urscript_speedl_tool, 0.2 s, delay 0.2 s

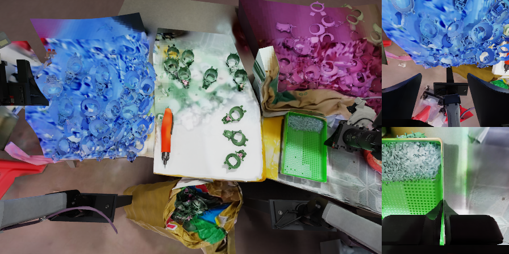R 518 624 164, 6 89 44, 97 4 -22, 2. L -430 394 216, 0 90 44, 100 0 -1, 87. Camera 705, 0 94 34, 100 0 0

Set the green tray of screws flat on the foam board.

speedl(in_tool([0.060, -0.113, -0.128, 0.14, 0.00, -0.29]), a=5) # right
rq_move(255) # right
speedl(in_tool([0.000, 0.000, 0.000, 0.00, 0.00, 0.00]), a=5) # left
rq_move(0) # left
